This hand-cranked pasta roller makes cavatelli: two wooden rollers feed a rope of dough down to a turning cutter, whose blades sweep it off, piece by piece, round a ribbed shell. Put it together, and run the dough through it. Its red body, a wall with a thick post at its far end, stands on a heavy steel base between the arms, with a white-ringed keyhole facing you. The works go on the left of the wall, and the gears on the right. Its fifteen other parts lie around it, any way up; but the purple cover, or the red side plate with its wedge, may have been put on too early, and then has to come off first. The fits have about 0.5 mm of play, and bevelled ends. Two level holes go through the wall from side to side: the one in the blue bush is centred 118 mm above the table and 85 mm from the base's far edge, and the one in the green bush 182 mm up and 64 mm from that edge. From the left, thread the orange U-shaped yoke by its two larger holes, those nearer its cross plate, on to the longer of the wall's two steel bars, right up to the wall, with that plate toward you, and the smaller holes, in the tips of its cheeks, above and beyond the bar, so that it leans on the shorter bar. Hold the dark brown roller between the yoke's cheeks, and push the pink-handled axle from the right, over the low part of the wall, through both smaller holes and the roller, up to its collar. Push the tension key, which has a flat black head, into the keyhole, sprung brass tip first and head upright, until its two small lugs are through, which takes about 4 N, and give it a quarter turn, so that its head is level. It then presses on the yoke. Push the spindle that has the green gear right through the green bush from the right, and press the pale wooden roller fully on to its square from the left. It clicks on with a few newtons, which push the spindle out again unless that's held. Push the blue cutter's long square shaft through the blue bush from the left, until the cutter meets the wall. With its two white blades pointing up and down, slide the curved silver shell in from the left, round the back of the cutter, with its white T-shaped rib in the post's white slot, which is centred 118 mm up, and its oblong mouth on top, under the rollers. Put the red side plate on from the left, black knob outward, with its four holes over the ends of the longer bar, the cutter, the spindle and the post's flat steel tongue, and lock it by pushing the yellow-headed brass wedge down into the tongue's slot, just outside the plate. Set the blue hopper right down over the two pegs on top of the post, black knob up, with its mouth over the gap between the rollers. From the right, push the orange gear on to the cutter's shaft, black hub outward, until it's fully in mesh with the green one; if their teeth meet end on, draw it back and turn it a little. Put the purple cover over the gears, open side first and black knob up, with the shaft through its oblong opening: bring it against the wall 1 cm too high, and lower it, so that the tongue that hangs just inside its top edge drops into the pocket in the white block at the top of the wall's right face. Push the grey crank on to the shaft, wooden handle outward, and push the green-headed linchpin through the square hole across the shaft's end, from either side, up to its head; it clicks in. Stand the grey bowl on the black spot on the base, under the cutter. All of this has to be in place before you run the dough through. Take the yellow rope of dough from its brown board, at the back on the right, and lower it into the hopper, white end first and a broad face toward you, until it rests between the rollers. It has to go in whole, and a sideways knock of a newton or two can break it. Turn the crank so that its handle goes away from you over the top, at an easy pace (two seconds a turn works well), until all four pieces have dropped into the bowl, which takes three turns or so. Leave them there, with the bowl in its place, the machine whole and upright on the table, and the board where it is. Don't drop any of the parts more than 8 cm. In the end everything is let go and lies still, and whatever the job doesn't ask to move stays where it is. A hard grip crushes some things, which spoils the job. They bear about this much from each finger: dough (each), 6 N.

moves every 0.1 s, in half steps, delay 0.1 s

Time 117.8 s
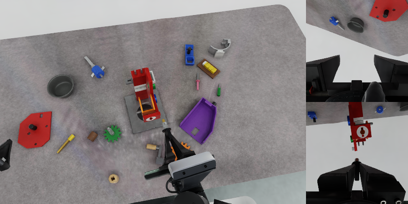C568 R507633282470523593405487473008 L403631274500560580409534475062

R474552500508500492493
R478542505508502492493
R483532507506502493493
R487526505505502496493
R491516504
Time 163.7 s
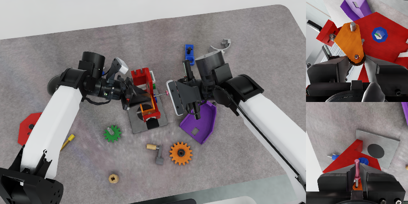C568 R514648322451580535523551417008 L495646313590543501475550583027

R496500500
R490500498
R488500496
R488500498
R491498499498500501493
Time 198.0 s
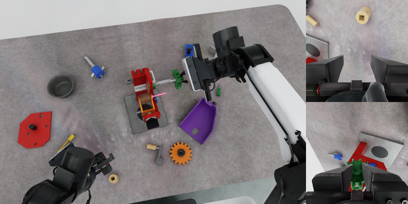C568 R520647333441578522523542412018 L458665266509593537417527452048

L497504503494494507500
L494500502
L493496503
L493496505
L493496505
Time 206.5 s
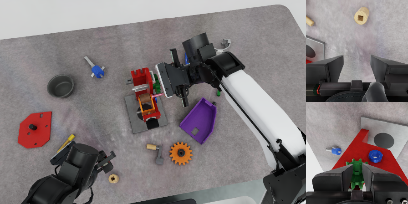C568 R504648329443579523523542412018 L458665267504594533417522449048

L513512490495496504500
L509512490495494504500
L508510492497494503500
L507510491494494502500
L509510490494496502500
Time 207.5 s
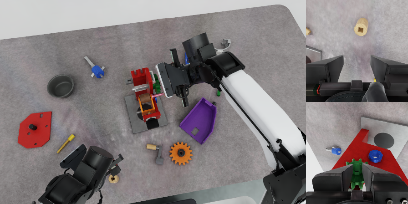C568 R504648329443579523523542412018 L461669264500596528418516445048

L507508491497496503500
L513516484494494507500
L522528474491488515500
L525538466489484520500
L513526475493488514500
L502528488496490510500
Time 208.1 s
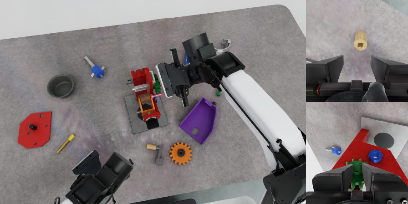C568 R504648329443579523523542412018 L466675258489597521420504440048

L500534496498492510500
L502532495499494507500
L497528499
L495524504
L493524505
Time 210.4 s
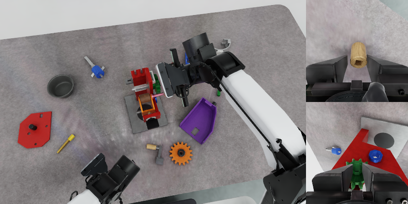C568 R504648329443579523523542412018 L465687259483596520423500437030

L500500500500500500473
L502500499500500500473
L502500499500500500473
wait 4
L500492500
L500484500
L501468502498498496490
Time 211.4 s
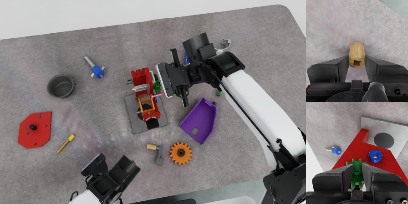C568 R504648329443579523523542412018 L465687259482596520422499437027

L503458503500496494490
L506456508500492485490
L508460514500486478490
L510464524503482471490
L514466529503480466490
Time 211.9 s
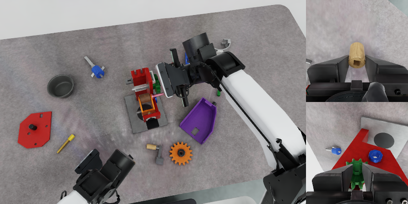C568 R504648329443579523523542412018 L466677262493598521428509431027

L517462536506480463490
L519458540508480462490
L517454545507482460490
L515452548507482460490
L513446551509484459490
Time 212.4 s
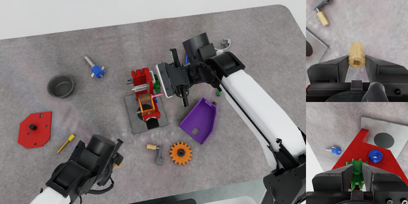C568 R504648329443579523523542412018 L468668270515596525445529421027

L511444552510484461490
L509440557512484460490
L505436559513486458490
L501432560513488458490
L497430562514488460490
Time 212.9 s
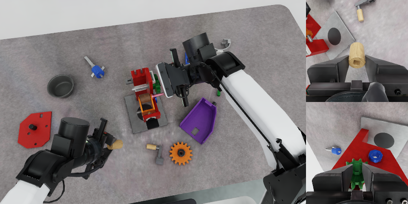C568 R504648329443579523523542412018 L468654285540584537472550418027

L494428563515490459490
L489426563515492459490
L485422563517496458490
L480420560519498457490
L475424556518500460490
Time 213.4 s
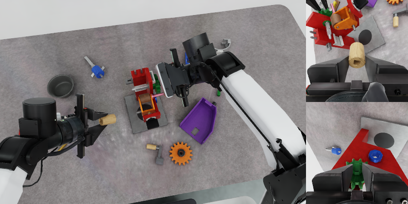C568 R504648329443579523523542412018 L464640298558566548494562422027

L473426550519502462490
L480442534516504472490
L486454523513504479490
L498470510508504488490
L502482504507504495490
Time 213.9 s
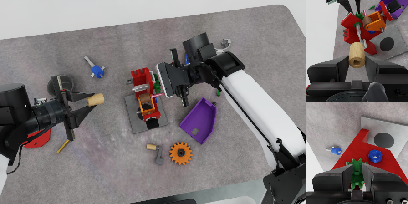C568 R504648329443579523523542412018 L458629307570548554510568427027

L503488503506504498490
L503488503506504498490
L503488501506504498490
L503486501506502498490
L501490502
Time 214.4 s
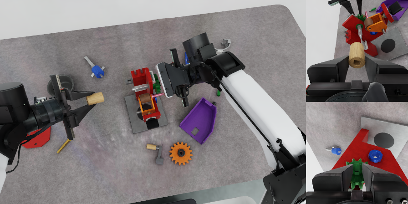C568 R504648329443579523523542412018 L458628307571546553510568428027

L501494502
hold
hold
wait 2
L503504503504502498490
L508508508507504497490
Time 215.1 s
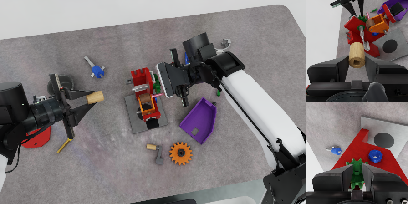C568 R504648329443579523523542412018 L458627308571544554510570429027

L517522515517508495490
L524532520525510492490
L530538526531514491490
L532536530536514492490
L533536532537516491490
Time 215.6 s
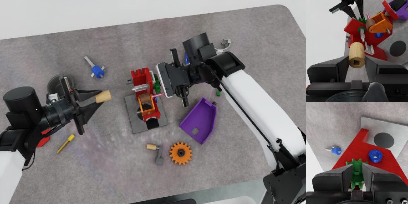C568 R504648329443579523523542412018 L462634311577531555510580441027

L529536529536516492490
L518520518524510494490
L517516515520508496490
L519520514518508497490
L518528512514508498490
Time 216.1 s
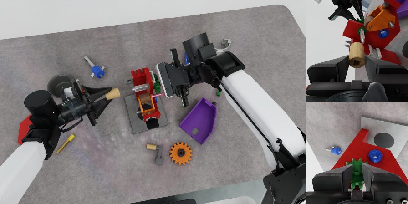C568 R504648329443579523523542412018 L467641317584516553509591459027

L514518507510504498490
L515510505508504499490
L515510505
L516512506502502499490
L516508506
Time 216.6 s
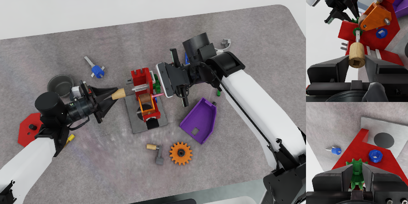C568 R504648329443579523523542412018 L471644318586511550509593464027

L511504506504500498490
L509504507
L512504508
L509502505
L504502505
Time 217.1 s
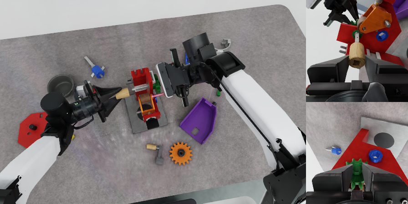C568 R504648329443579523523542412018 L474645319586509549509593466027

L500504504
L500504504
L501504502
L501504502
L501504502
L501504502
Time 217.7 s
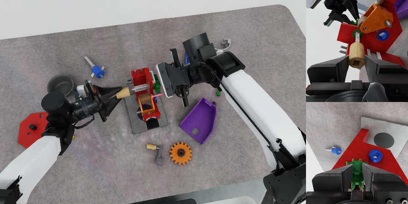C568 R504648329443579523523542412018 L474645319586509550509594466027

hold
hold
hold
R496500500 L507500501
R490500498 L513500505
R488500496 L518500508
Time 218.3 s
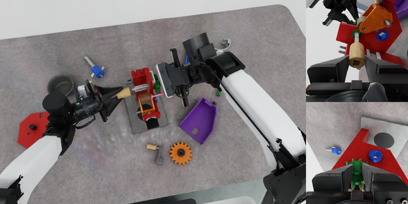C568 R504648329443579523523542412018 L475645320586510550509593466027

R487498495500498500490 L516500508498500501490
R484498494 L516498508
R484498494 L512500504
R485498495 L512502502
R485498495 L514502503
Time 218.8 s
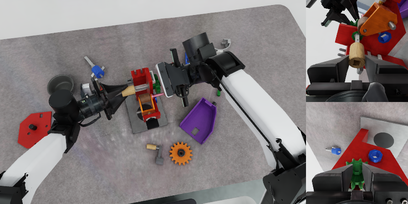C568 R504648329443579522523541412018 L478645322585510551509593466027

R485498495 L513500501
R485498495 L511500500
R485498495 L511500500
R485498495 L509500501
R485498495 L504500500
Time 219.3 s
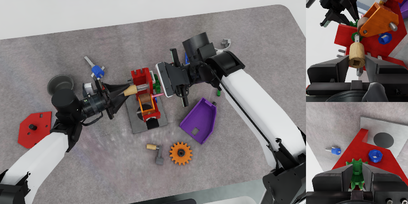C568 R504648329443579522523541412018 L479645322585510551509593465027

R485498495 L504500500
R485498495 L504500500
R485498495 L504500500
R485498495 L504500500
R485498495 L504500500
R485498495 L504500500
R485498495 L504500500
R485498495 L504500500
R485498495 L504500500
R485498495 L504500500
R485498495 L504500500
R485498495 L507500501
R485498495 L510500502
R485498495 L510500502
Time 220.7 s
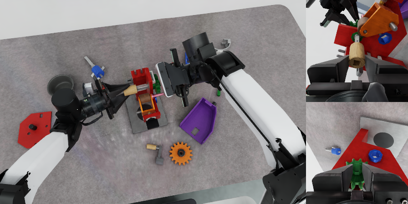C568 R504648329443579522522541412018 L479645322586511550509593465027

R485498495 L509498501
R485498495 L509500501
R485498495 L509500501
R485498495 L509500501
R485498495 L509500501
R485498495 L509500501
R485498495 L509500501
R485498495 L509500501
R485498495 L509500501
R485498495 L509500501
R485498495 L509500501
R485498495 L509498501
R485498495500496500490 L509500501504498500490
R485498495497496499490 L511500500507498501490
R485498495496496500490 L511498500512500504490
R484498494494496500490 L512496497518500506490
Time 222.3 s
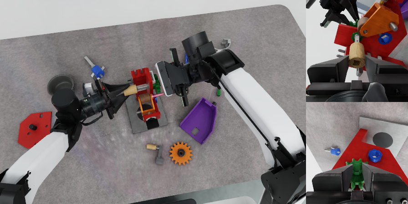C568 R504648329444580521523539411018 L479645322586510551510593465027

R484500494 L512496497520502507490
R484500494 L514496496520502507490
R482500494 L514496496518502506490
R483498496 L514496496515502505490
R485498495 L514496496512502504490
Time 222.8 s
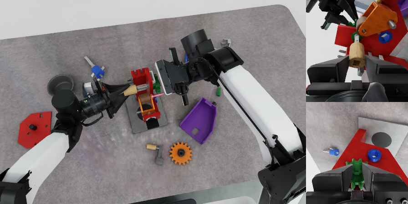C568 R504648329445581519523537410018 L479645322586509551508595470027

R484500494 L514496496510502504490
R482500494 L514496496510502504490
R483500496 L514496496510502504490
R483498496 L514498496510502504490
R482498494 L514498496510502504490
R484500494 L514496496510502502490
R485500495 L514496496510502502490
R483500496 L514496496510502502490
R482500494 L514496496510502502490
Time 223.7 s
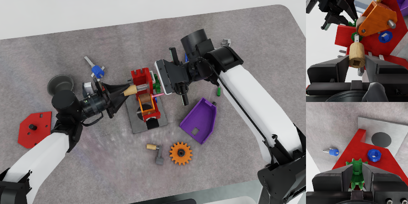C568 R504648329445581519523537410018 L479645322586508551508595471027

R485500495 L514496496510502502490
R483498496504498505490 L513498495505502502490
R483498496507498506490 L513498495500502500490
R483498496509498507490 L513498495491502499490
R483498496513496505490 L513498495483502496490
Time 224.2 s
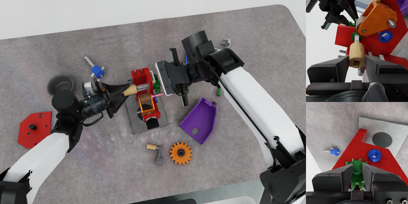C568 R504648328444580521522539411018 L479645322585508551508595471027

R483498496512496504490 L515500494481502495490
R483498496512496504490 L513500495480504493490
R483498496509496501490 L513500495482504494490
R483498496506496500490 L513500495485504495490
R483498496504496500490 L510500494493502499490
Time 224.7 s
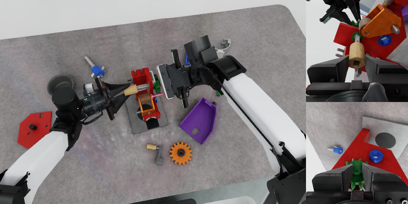C568 R504648329442577525521544413018 L480645323586512550512590457027

R483498496504496500490 L510500494
R485498495 L504498494
R485498495 L503498492
R483498496 L503498492
R483498496 L501498493
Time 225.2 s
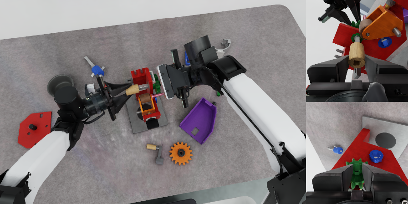C568 R504648329442577525521545413018 L481645323585513550512589456027

R485498495 L501498493
R485498495 L501498493
R485498495 L502498495
R485498495 L502500495
R485498495 L502500495
R485498495 L502498495
R485498495 L502500495
R485498495 L502500495
R485498495 L502498495
R485498495 L502500495
R485498495 L503500497
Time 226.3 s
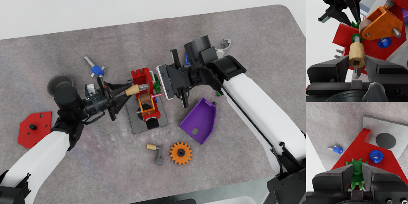C568 R504648329442577525522545414018 L481645323585513550512589456027

R485498495 L503500497
R485498495 L501500497
R485498495 L504500498
R485498495 L505500502497500499490
R485498495 L505500502
R485498495 L505500502
R485498495 L505500502
R485498495 L505500502
R485498495 L505500502
R485498495 L503500503
R485498495
R485498495
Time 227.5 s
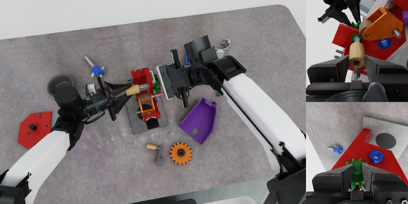C568 R504648329442577525522545414018 L481645323586513550512588455027

R485498495
R485498495
R485498495
R485498495
R485498495
R485498495 L505500502
R485498495 L510500504
R485498495 L513500505
R485498495 L515500505497502499490
R485498495 L513500505
R485498495 L510500504
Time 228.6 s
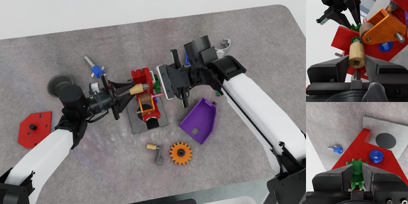C568 R504648329442577525522545414018 L485645324586514549512588454027

R485498495 L510500504
R485498495 L513500505497500499490
R485498495 L510500504
R485498495 L503502503
R485498495
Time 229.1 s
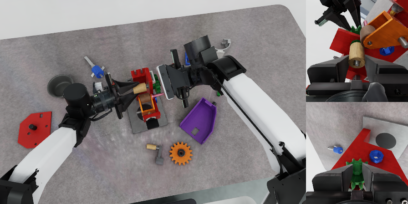C568 R504648329442577525522545414018 L487645324587514548513587453027

R485498495
R485498495
R485498495
R485498495
R485498495
R485498495
R485498495
R485498495
R485498495
R485498495
R485498495
R485498495 L501500502
R485498495 L503500501
R485498495 L507500501
R485498495 L510498502
R485498495 L510500502
R485498495 L507500501
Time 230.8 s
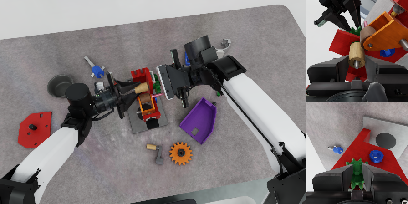C568 R504648329442577525522545414018 L488645325586514548513587453027

R485498495
R485498495
R485498495
R485498495
R485498495
R485498495
R485498495
R485498495
R485498495
R485498495
R485498495
R485498495
R485498495
R485498495 L504500498
R485498495 L506500500
R485498495 L510498498502502499490
R485498495 L514498498
R485498495 L516498498
R484498494 L518498497502504499490
R484498494 L518498497
R484498494 L518498497
R484498494 L518498497
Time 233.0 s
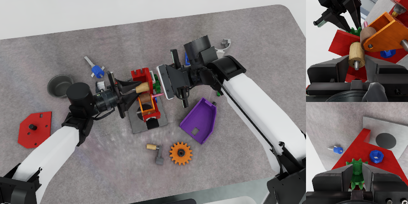C568 R504648329442577525522545414018 L488646325587513548513587452027

R485498495 L518498497
R484498494 L518498497
R484498494 L518498497
R485498495 L518498497
R484498494 L518498497
R484498494 L518498497
R484498494 L518498497
R484498494 L518498497
R484498494 L518498497
R484498494 L518498497
R490500498502498499490 L514498496
R496500500502500499490 L512498497501500502490
R500500500 L510498498
L506500500
L503500501503498501490
R497500499504500498518 L503500501503498501518
R497500499504500498518 L503500501503498501518
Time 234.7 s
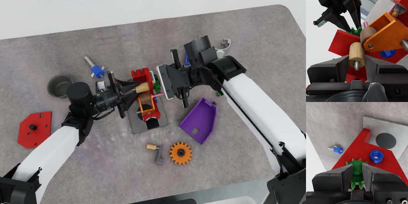C568 R503647328440576525522545414020 L489646325587514547513587452029

R503502503502502495513 L501500502503498501514
R506508498500502494500 L485500511501494502500
R506508498500502494500 L484500509501494502500
R506508498500502494500 L484500509500494500500
R506508498500502494500 L490500506
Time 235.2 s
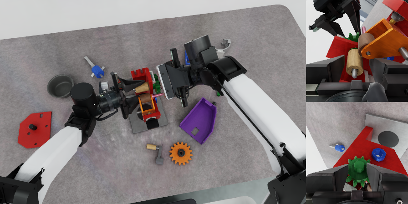C568 R503646329440575526522547414033 L491645324588513546511587452044

R506508498500502494500 L492500506
R506508498500502494500 L492502506
R506508498500502494500 L492502506
R506508498500502494500 L495502504
R506508498500502494500
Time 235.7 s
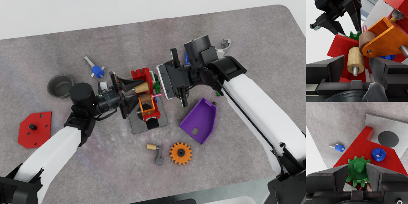C568 R503646329440575526522547414033 L490645324587513547512587453044

R506508498500502494500
R506508498500502494500
R506508498500502494500
R506508498500502494500
R506508498500502494500
R506508498500502494500
R506508498500502494500
R506508498500502494500
R507506497500502494500 L497500499
R509504496500502494500 L495500498
R517496493500502494500 L484498492
R522486491500502494500 L476496488
